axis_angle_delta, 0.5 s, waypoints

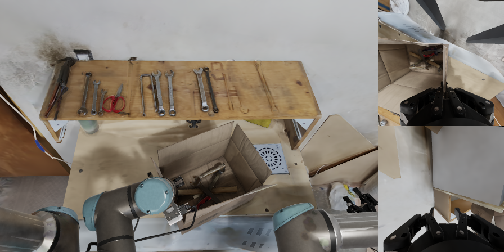R 364 -723 -22, 82 54 17, -55 84 1, 62. L 299 58 241, 39 -3 -92, -41 89 -20, 4. Camera -7 12 1068, 55 -3 -83, -2 -100 3

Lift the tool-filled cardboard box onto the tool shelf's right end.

right position: 0.0 0.0 -0.1; rotation: -0.39 -0.91 0.15 0.3; gripper: 6.2
left position: 9.2 0.9 1.7; rotation: 0.09 -0.10 -0.99 21.5; gripper: 0.0
